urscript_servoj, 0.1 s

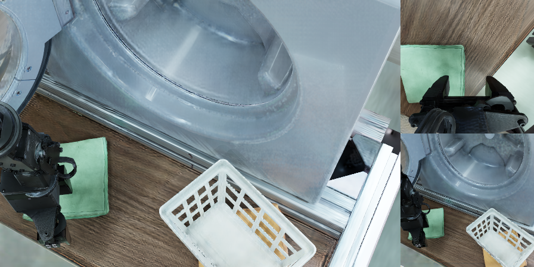R joints 26 21 55 2 13 -100, 180 84 30, 1 -2 -100, -82 -57 0, 50. Camera 32 -182 679, 43 23 -87, 48 -88 0
servoj([0.4584, 0.3632, 0.9678, 0.0378, 0.2284, -1.7453])
rq_move(0)

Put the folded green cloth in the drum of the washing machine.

servoj([0.4550, 0.3966, 0.9670, 0.0634, 0.1918, -1.7661])
